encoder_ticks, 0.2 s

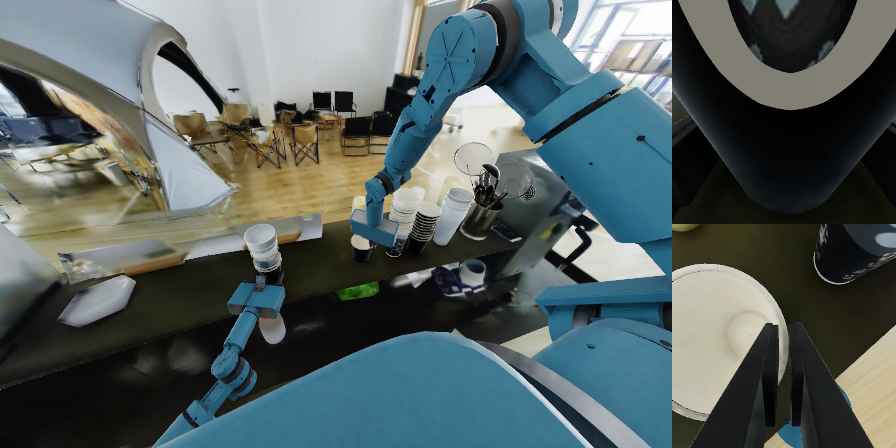R joints 30 98 80 90 -8 17 63, 503 -366 95, 24 -25 -94, -78 -62 -3, 5. L joints -92 -99 144 -83 68 28 -66, 572 -7 24, 86 -49 -17, -49 -87 0, 67. Torso joints 419. Base. Head -23 40. Camera 54 -24 645, 70 -31 -64, -40 -92 1
2385,3165,2953,3073,1954,2241,2765,5,997,922,3691,1099,2819,2364,1294,67,419,0,0,2048,1787,2502

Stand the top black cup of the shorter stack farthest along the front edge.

2385,3166,2953,3073,1954,2241,2765,23,997,922,3691,1099,2819,2364,1294,64,419,0,0,2048,1787,2501
